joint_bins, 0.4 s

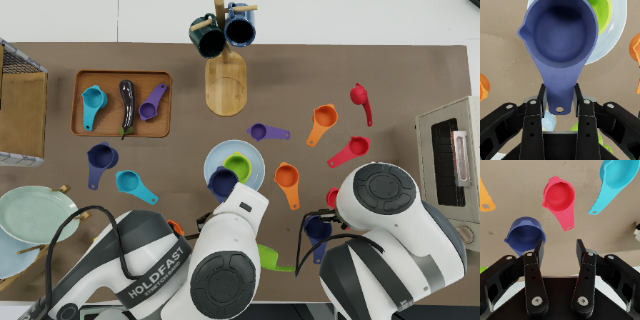R joints 12 -7 11 -132 -8 107 23, 387 -275 125, -21 -25 -94, 11 -97 24, 50. L joints -30 0 -21 -121 9 127 -65, 406 19 146, 13 2 -99, 22 -97 1, 34. Camera 461 -5 753, 11 0 -99, 0 -100 0

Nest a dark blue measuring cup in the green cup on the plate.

128 127 127 127 128 128 127 144 128 136 129 132 130 133 138 0
